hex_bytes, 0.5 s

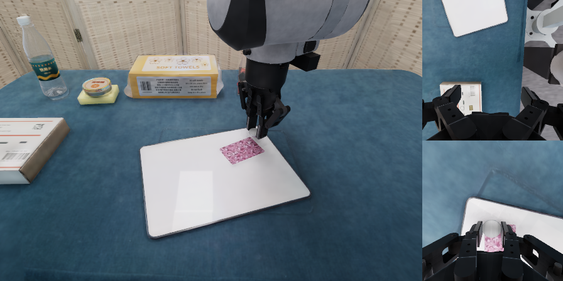R 101 298 397, 0 100 0, 49 0 -87, 26. L -250 41 236, 2 100 -4, -2 -4 -100, 85. Camera 342, 0 65 76, 100 0 0

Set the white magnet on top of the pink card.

69D87382F800800800F0C800800800800800800003
